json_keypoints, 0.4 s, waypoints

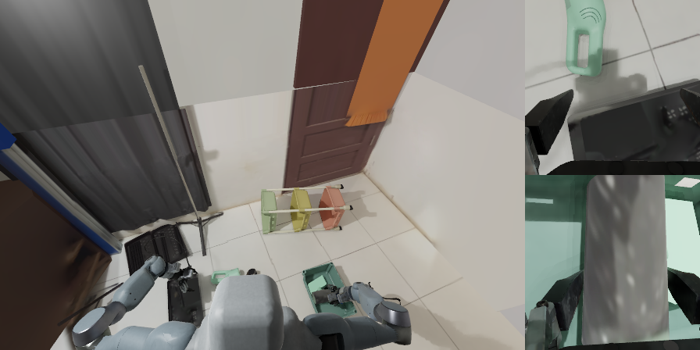R 290 -466 37, 22 37 -90, 93 20 30, 73. L 366 334 202, 0 -51 -86, -100 0 0, 97. Camera -81 -24 1550, 70 -5 -72, -6 -100 1
{"right": {"points": [264.0, -510.7, 144.9, 246.4, -475.2, 22.4, 333.5, -456.8, 50.8]}, "left": {"points": [366.0, 395.3, 304.9, 307.4, 334.1, 201.7, 424.7, 333.7, 202.0]}}

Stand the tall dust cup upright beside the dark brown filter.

{"right": {"points": [263.2, -509.0, 184.6, 264.6, -469.5, 68.3, 313.7, -459.1, 84.3]}, "left": {"points": [366.0, 395.3, 304.9, 307.4, 334.1, 201.6, 424.8, 333.7, 202.0]}}
